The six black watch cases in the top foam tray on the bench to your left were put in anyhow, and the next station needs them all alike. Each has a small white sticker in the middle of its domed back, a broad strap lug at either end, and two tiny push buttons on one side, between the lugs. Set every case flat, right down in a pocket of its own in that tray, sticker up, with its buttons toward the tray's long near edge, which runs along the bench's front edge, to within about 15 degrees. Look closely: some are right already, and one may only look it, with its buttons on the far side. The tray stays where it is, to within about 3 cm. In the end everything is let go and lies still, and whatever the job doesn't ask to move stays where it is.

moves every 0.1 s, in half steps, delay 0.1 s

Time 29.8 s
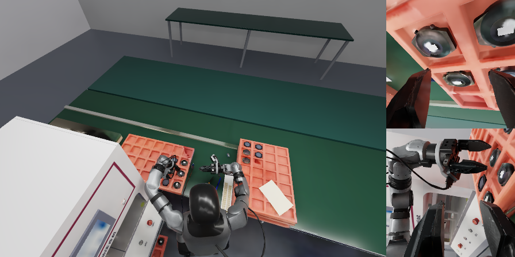C551 R511738359400501501501598522034e570728323 L474756368537591519425517564057e452697320

L475498500517548508500
L474504498515548508500e497488495
L474504498512546509500
L471502499510538509500
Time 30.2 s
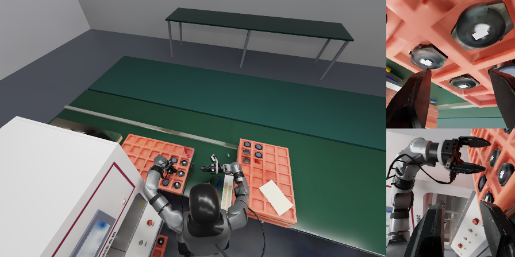C551 R511738359400501501501598522034e570728323 L469757368539591515448508585057e451697319

L478502499508530508500
L481498502507524506500
L483498502507520506500
L483496502505518505500
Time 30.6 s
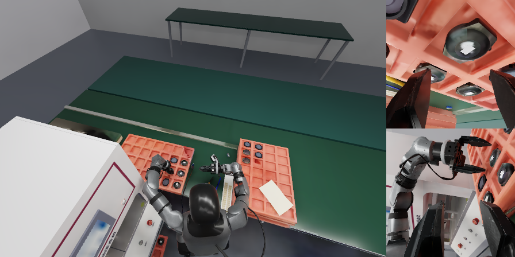C551 R511738359400501501501598522034e570728323 L466759367538592511462505592057e451696319

L481498502505518505500
L481496504505518505500
L487496503505512505500
L490498500501506502500
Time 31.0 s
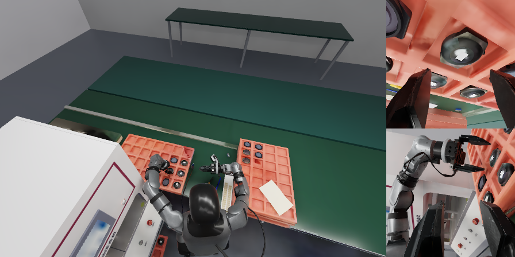C551 R511738359400501501501598522034e570728323 L464759368537592509471502596057e452697320

L494500501
L495496503
L496498501
hold
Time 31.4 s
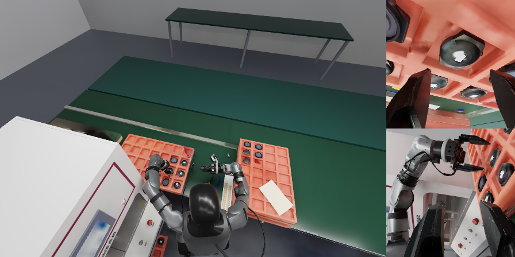C551 R511738359400501501501598522034e570728323 L463759368537592509473502596057e452697320

hold
hold
hold
hold
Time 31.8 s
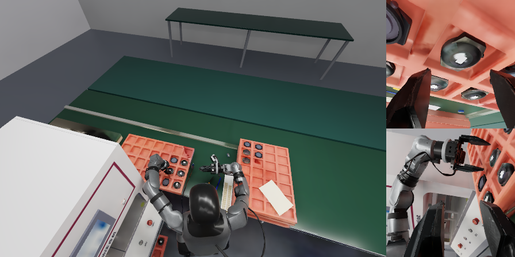C551 R511738359400501501501598522034e570728323 L463759367537593509472502596057e452697320

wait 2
L499500504502502500492
L499504506502506500492
L499508506502506500495
L502514500
L501518496
